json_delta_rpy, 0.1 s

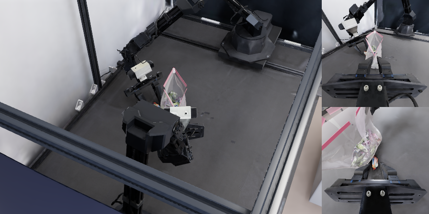R 195 -20 18, -67 29 -68, 54 82 -18, 35. L 73 58 104, 46 -84 -27, -88 -48 0, 11. Camera -233 744 982, 31 -59 -74, -89 -46 -1

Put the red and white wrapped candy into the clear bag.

{"right": {"position": {"x": 0.1, "y": 0.4, "z": 0.2}, "rotation": {"roll": 0.1, "pitch": 0.0, "yaw": -0.2}, "grip": 0.55}, "left": {"grip": 0.00}}
